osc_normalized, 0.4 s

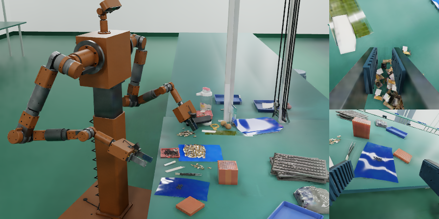R 385 -379 116, 93 1 -36, 12 -95 28, 88. L 437 234 39, 57 -11 -81, -18 -98 0, 18. Camera 943 -1679 875, -32 88 -34, 94 34 0

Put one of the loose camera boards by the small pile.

[0.000, 0.000, 0.000, 0.000, 0.000, 0.000, -1.00, -0.007, 0.000, -0.042, 0.000, 0.000, 0.000, 0.59]
